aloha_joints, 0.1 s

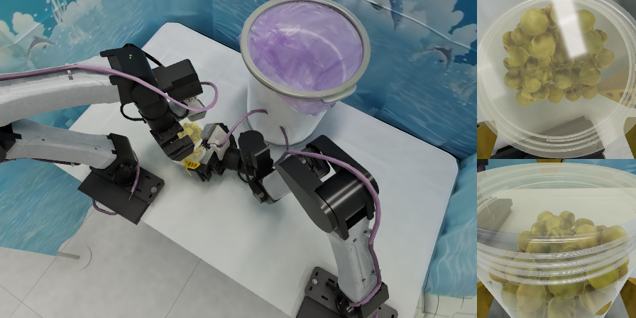R joints 64 129 51 63 -30 -7, 148 180 53, -8 97 -23, 100 8 -1, 93. L joints -35 57 44 -74 0 -11, 117 227 118, 5 -4 -100, -42 -91 1, 93. Camera -99 -69 758, 35 18 -92, 49 -87 1
[-0.619, 1.001, 0.773, -1.284, -0.002, -0.192, 0.99, 1.119, 2.251, 0.892, 1.091, -0.518, -0.124, 0.99]

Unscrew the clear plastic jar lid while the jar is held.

[-0.607, 0.999, 0.826, -1.319, -0.020, -0.206, 0.94, 1.122, 2.271, 0.891, 1.115, -0.508, -0.118, 0.87]
